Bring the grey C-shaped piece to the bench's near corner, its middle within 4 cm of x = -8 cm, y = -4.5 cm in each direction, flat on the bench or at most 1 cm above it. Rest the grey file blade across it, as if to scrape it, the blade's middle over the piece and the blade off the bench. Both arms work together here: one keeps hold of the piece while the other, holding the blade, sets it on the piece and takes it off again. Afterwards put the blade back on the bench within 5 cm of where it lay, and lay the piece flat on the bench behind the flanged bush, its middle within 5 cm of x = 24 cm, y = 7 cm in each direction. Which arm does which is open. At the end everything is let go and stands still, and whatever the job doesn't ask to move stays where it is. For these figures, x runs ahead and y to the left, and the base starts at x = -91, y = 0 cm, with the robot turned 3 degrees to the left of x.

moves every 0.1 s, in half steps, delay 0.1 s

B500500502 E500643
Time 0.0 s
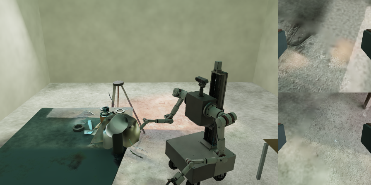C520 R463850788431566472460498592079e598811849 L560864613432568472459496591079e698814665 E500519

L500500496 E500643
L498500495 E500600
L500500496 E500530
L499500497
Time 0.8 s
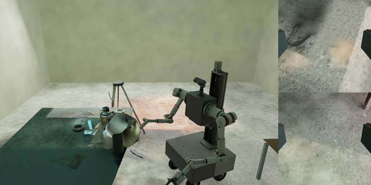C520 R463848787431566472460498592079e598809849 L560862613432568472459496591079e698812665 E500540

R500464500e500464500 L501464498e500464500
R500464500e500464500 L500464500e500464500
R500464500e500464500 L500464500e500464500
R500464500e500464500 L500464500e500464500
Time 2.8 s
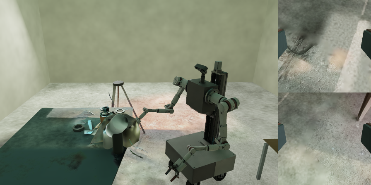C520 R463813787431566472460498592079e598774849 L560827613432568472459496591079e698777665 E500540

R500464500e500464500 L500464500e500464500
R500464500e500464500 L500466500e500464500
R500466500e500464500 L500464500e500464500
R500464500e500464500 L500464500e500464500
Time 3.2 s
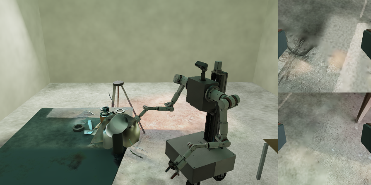C520 R463806787431566472460498592079e598767849 L560820613432568472459496591079e698770665 E500540

R500464500e500464500 L500464500e500464500
R500464500e500464500 L500464500e500464500
R500464500e500464500 L500464500e500464500
R500464500e500464500 L500464500e500464500
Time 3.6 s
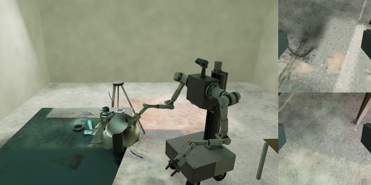C520 R463799787431566472460498592079e598760849 L560813613432568472459496591079e698763665 E500540

R501464498e500464500 L501464498e500464500
R500464500e500464500 L500464500e500464500
R500464500e500464500 L500466500e500464500
R500464500e500464500 L500466500e500464500
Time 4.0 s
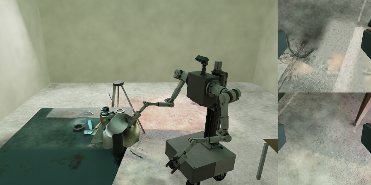C520 R463792787431566472460498592079e598753849 L560806613432568472459496591079e698756665 E500540

R500464500e500464500 L500464500e500464500
R500464500e500464500 L500464500e500464500
R500464500e500464500 L500464500e500464500
R500466500e500464500 L500464500e500464500
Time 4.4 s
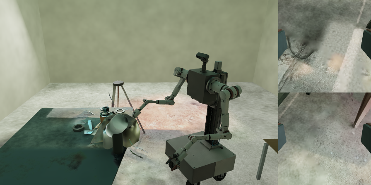C520 R463785787431566472460498592079e598746849 L560799613432568472459496591079e698749665 E500540

R500466500e500464500 L500464500e500464500
R500464500e500464500 L500464500e500464500
R500464500e500464500 L500464500e500464500
R500464500e500464500 L500466500e500464500
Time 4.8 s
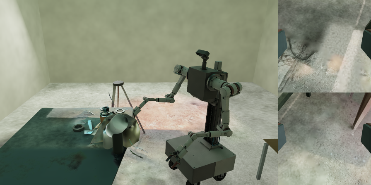C520 R463778787431566472460498592079e598739849 L560792613432568472459496591079e698742665 E500540

R500464500e500464500 L500464500e500464500
R500464500e500464500 L500464500e500464500
R500464500e500464500 L500464500e500464500
R500464500e500464500 L500464500e500464500
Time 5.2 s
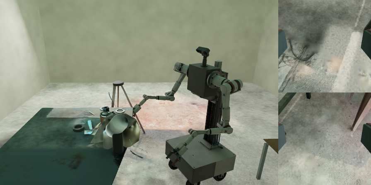C520 R463771787431566472460498592079e598732849 L560785613432568472459496591079e698735665 E500540

R500464500e500464500 L500464500e500464500
R500464500e500464500 L500464500e500464500
R500464500e500466500 L500464500e500464500
R500464500e500466500 L500464500e500466500
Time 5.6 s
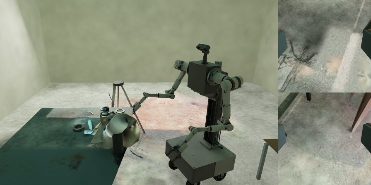C520 R463764787431566472460498592079e598725849 L560778613432568472459496591079e698728665 E500540

R500464500e500464500 L500464500e500464500
R500464500e500464500 L500464500e500464500
R500464500e500464500 L500464500e500464500
R500464500e500464500 L500466500e500464500
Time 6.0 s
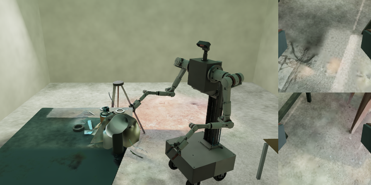C520 R463757787431566472460498592079e598718849 L560771613432568472459496591079e698721665 E500540

R500464500e500464500 L500464500e500464500
R500464500e500464500 L500464500e500464500
R500476500e500476500 L500476500e500476500
R500490500e500490500 L500490500e501490498
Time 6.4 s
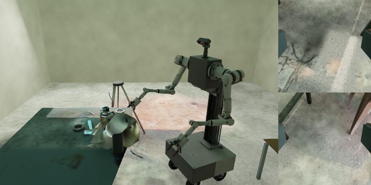C520 R463751787431566472460498592079e598712849 L560764613432568472459496591079e698715665 E500540

Re500498500 Le500498500
Re500498500 Le502498501
Re500498500 Le502498501
Re500498500 Le500498500
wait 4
R510490491501502498500 L493484506500504500500
R522480483502504496500 L487470510501506498500
R545460465501506494500 L473438517499512497500
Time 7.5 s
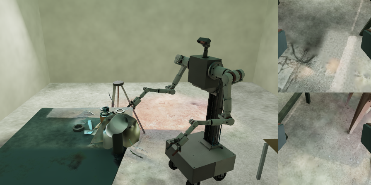C520 R465749786431567473462497592079e599712846 L559762614432569474461496592079e696714662 E500540

R564446453499508491500 L460412526499516497500
R575434443500508489500 L451394529499520497500
R581430439501510487500 L448388530497522497500
R582426435500510489494 L447384532497522497500
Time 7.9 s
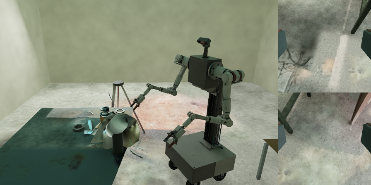C520 R481737777436574480469499595079e602712834 L551742620432571483474498597079e687712652 E500540

R580424434500510489494 L448386534499522497500
R582426435501510487493 L450386540499522497500
R580426434500510489500 L452388547497522497500
R580426434500510489500 L453390554497524497500
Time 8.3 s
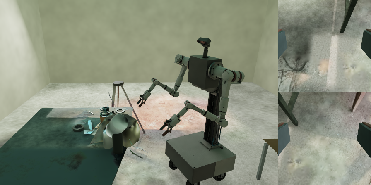C520 R499723764441580486477500597072e603709817 L541720630433574494490499600079e670706641 E500540

R582426435500510489500e476472435 L456394562500524496500
R580424434500510489500e464468441 L460398568498524495490
R576424439500508489500 L461400575497526492490
R580424436500508489494 L465404581497526492486
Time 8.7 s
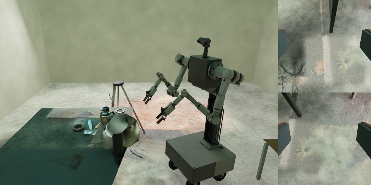C520 R516708752448585491485501599072e599702802 L534700644437578505509500600070e650695636 E500540

R582424437500510489494e462450431 L466406583498524495492
R582424435501510487494e451444437 L470414589499524493489
R575424441502510490500 L473416593497526492492
R580424436500510489500 L474416596497526492488
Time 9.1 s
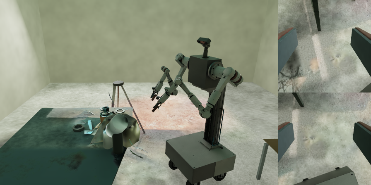C520 R534693740456590497494501600065e592691788 L528682662444581515527501596056e630681638 E500540

R584426436501508487500e452426440 L472416595499524493492
R577430442502508490500e419422461 L475422589498524495490
R562432453503508493500 L479428585498522495494
R544450464502506494500 L485448561498516495494
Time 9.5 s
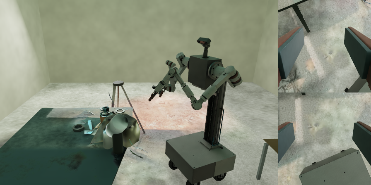C520 R551679728465594500502500600065e584677777 L523667681452585523544500590044e616667643 E500540

R527466477 L490464539499510497500
R513484490 L495482517e488474493
R502494496 L498494504e497486486
hold
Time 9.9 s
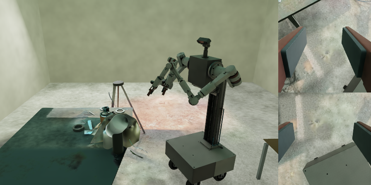C520 R555675725465594501503500600065e578669774 L522662687454585526548500588041e611660646 E500540

hold
B505499500
B510498500
B514497500
B517495500
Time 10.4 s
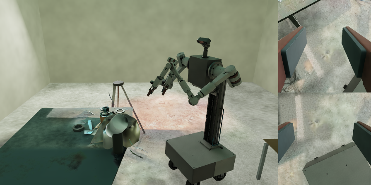C520 R554675724465594501503500600065e576669773 L521662687454585525548500588041e609660645 E500540

B519495500
B519495500
B519495500
B519495500
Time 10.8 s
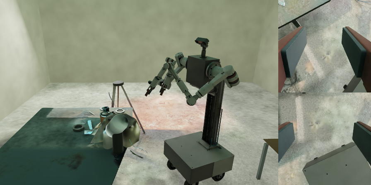C520 R549675723465594501503500600065e572669773 L516662686454585525548500588041e605660644 E500540

B519495500
B519495500
B519495500
B519495500
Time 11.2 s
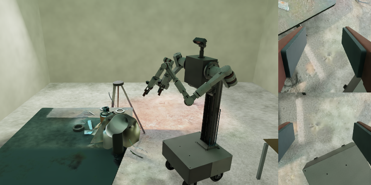C520 R544675722465594501503500600065e567669772 L511662685454585525548500588041e600660643 E500540

B519495500
B519495500
B519495500
B519495500
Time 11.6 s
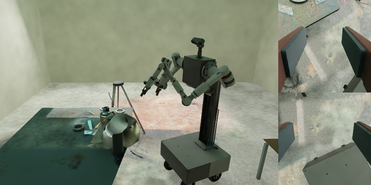C520 R538675721465594501503500600065e561669771 L505662684454585525548500588041e594660642 E500540

B519495500
B519495500
B519495500
B519495500
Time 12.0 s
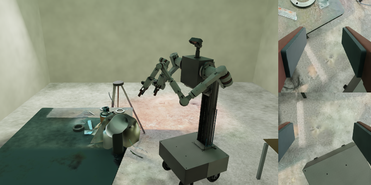C520 R534675721465594501503500600065e557669770 L501662683454585525548500588041e590660641 E500540

B519495500
B519495500
B519495500
B519495500
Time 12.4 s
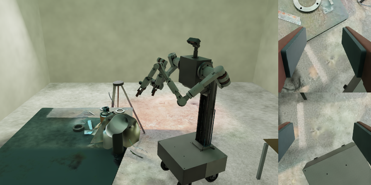C520 R529675720465594501503500600065e552669769 L496662682454585525548500588041e585660640 E500540

B519495500
B519495500
B519495500
B519495500
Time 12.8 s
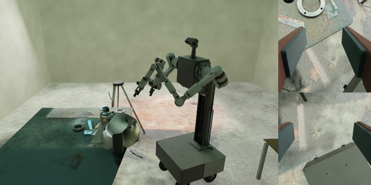C520 R524675719465594501503500600065e547669768 L491662681454585525548500588041e580660639 E500540

B519495500
B519495500
B519495500
B519495500
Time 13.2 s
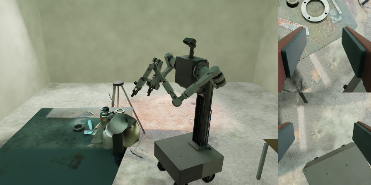C520 R519675718465594501503500600065e542669767 L486662680454585525548500588041e575660638 E500540

B519495500
B518495500
B518495500
B518495500
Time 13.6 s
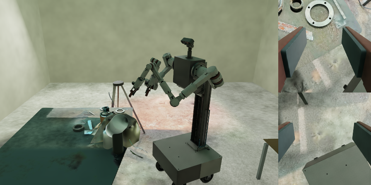C520 R514675717465594501503500600065e537669766 L481662680454585525548500588041e570660638 E500540

B519495500
B519495500
B519495500
B519495500
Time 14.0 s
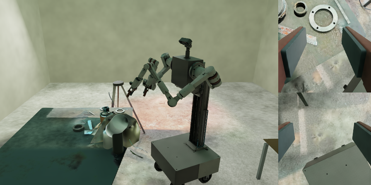C520 R508675716465594501503500600065e531669765 L475662679454585525548500588041e564660637 E500540

B519495500
B519495500
B519495500
B519495500
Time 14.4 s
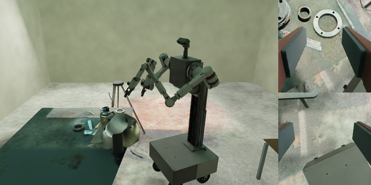C520 R504675715465594501503500600065e527669765 L471662678454585525548500588041e560660636 E500540

B519495500
B519495500
B519495500
B519495500
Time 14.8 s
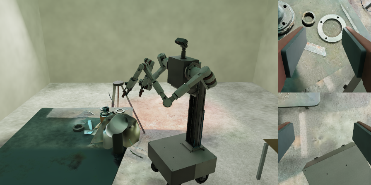C520 R499675714465594501503500600065e522669764 L466662677454585525548500588041e555660635 E500540

B519495500
B519495500
B519495500
B519495500
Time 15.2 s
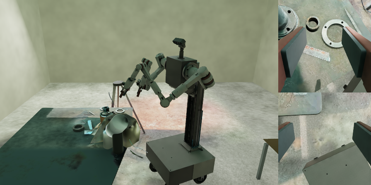C520 R494675713465594501503500600065e517669763 L461662676454585525548500588041e550660634 E500540

B519495500
B519495500
B519495500
B519495500
